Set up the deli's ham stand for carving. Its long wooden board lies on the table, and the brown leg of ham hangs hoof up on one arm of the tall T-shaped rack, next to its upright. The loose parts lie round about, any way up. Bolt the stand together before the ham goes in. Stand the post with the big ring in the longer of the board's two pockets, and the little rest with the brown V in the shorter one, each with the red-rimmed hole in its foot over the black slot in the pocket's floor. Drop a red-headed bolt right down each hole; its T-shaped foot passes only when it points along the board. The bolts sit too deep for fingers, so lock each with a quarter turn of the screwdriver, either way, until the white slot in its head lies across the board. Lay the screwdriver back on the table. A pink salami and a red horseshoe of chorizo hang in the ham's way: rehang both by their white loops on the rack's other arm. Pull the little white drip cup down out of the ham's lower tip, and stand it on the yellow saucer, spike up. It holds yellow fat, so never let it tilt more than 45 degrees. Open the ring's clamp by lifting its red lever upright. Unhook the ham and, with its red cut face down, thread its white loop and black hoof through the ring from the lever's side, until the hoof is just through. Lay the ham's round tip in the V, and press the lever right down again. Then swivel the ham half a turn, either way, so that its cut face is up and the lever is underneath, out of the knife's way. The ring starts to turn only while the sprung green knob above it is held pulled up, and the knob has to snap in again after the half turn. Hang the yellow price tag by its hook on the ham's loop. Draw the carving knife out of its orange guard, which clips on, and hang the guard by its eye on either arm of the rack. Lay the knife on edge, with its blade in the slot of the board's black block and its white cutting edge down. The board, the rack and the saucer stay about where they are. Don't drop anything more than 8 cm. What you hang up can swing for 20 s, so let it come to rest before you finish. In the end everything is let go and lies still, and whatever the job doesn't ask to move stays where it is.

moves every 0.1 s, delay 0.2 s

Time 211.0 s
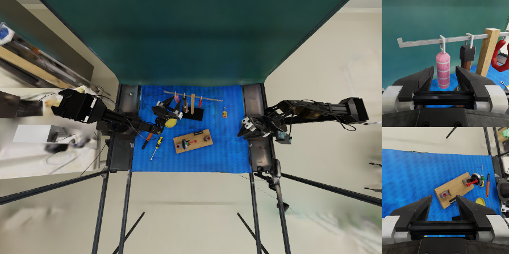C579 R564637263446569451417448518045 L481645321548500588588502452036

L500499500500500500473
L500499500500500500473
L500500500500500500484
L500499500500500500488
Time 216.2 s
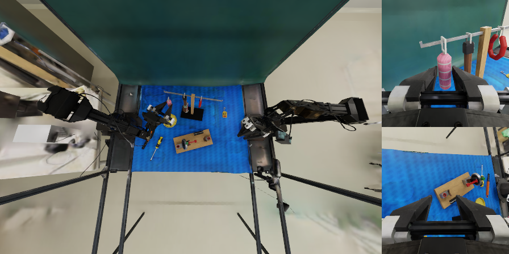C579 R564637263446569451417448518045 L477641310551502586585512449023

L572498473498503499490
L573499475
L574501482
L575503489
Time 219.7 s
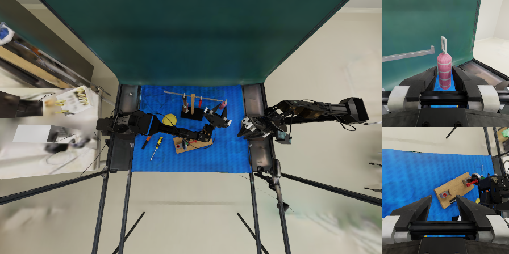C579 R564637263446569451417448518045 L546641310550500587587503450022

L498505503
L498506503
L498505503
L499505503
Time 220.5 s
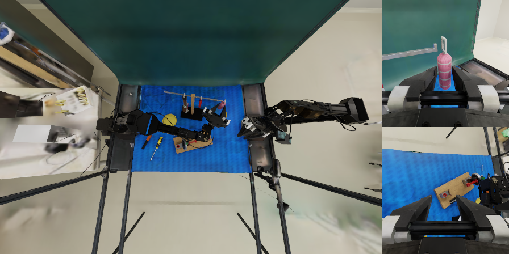C579 R564637263446569451417448518045 L545642310550500587587504450022

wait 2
L497501501499500499490
L494502502
L494500502
L494500502
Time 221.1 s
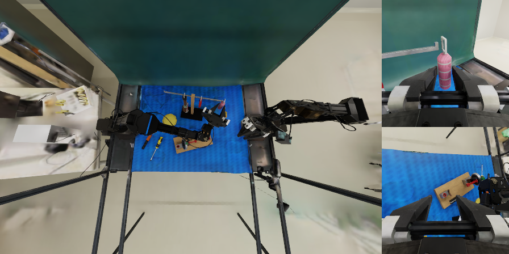C579 R564637263446569451417448518045 L544643311550500587587503450022

L494499501
L493499501
L492500501
L494499501
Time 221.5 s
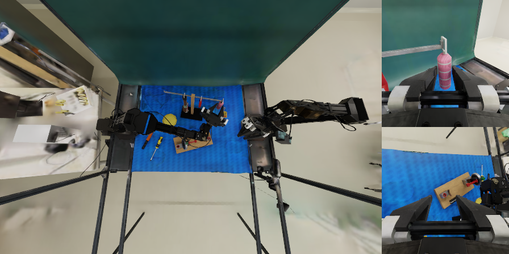C579 R564637263446569451417448518045 L542643311550500587586503450022

L497500500
hold
hold
hold
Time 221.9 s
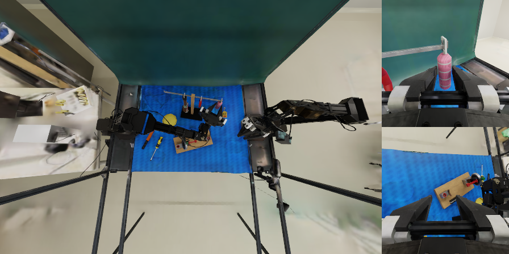C579 R564637263446569451417448518045 L541643311550500587587503450022

L496500500
L493499500
L489502501
L486504501
L490505500
L495506499
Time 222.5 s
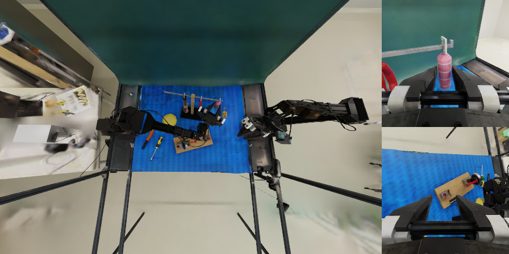C579 R564637263446569451417448518045 L537643312550500587587502450022

L498505499
L499504498
L500503498
hold
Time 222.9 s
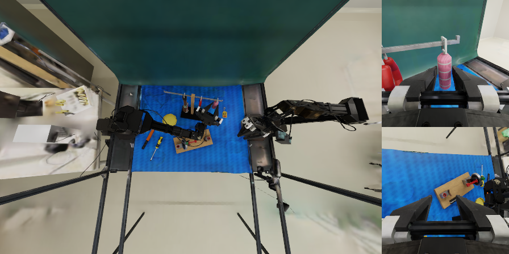C579 R564637263446569451417448518045 L536644312550500587587503450022

L500501498500500500519
L501502498500500500519
L500501499500500500514
L500502498
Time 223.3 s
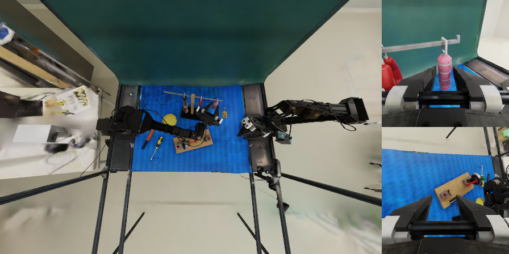C579 R564637263446569451417448518045 L536644312550500587587503450039

L501502498
L501501498
hold
L497502492
L493502486
L491502481
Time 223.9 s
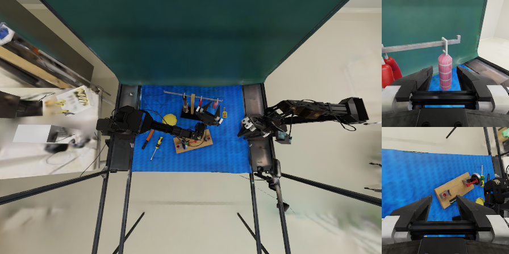C579 R564637263446569451417448518045 L536644312549500587587503451040

L490500480
L491497485
L492498489
L493498492
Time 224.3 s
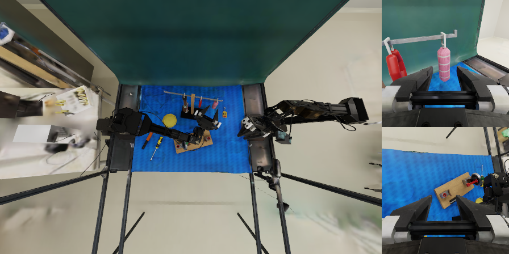C579 R564637263446569451417448518045 L533645306550500587587503450040

L494498494
L495499494
L495499493
L495499492
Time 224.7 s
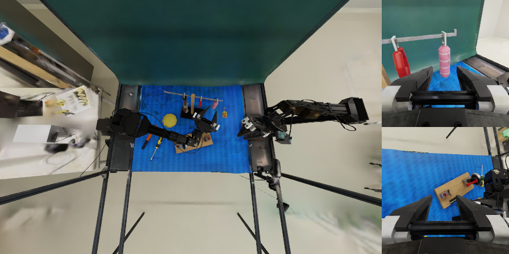C579 R564637263446569451417448518045 L531645304550500587587503450040

L496498493
L497499497
L498499499
L498498499
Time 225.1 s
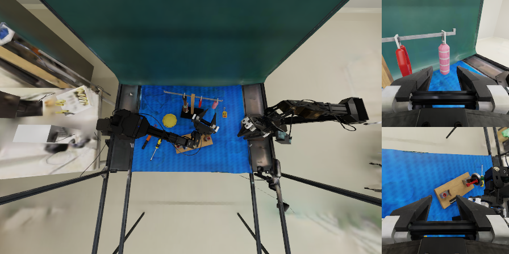C579 R564637263446569451417448518045 L531645301550500587587503450040

L498498500
L498498500
hold
hold
hold
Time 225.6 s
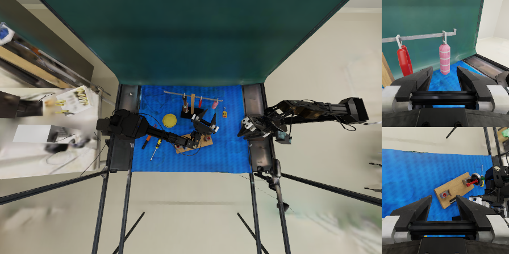C579 R564637263446569451417448518045 L530645301550500587587503450040

hold
L501493500502502498507
L501486499504504496507
L501464496509510491505
L501449493514515488500
L497433500519518485500
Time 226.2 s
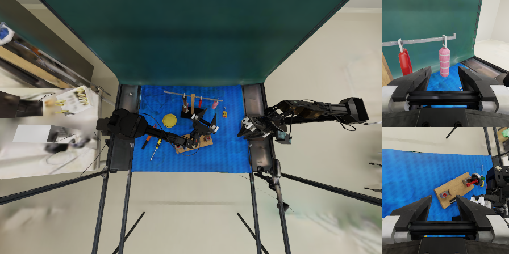C579 R564637263446569451417448518045 L530640301554494584584501446047

L493427509522518484500
L485428518524519484500
L478431522527519486500
L473445514528522491500
